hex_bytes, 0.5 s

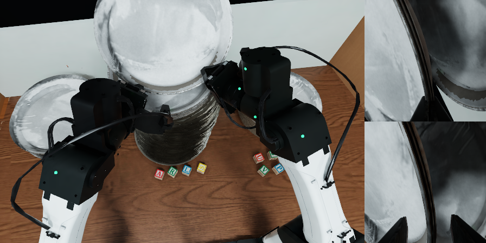R 53 423 340, -48 43 76, 49 85 -18, 37. L -110 425 308, 18 41 89, -39 86 -32, 4. Camera 912, -2 89 46, 100 2 0

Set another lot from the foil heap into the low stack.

8027F87FA80080080096D800800800800800800FFD
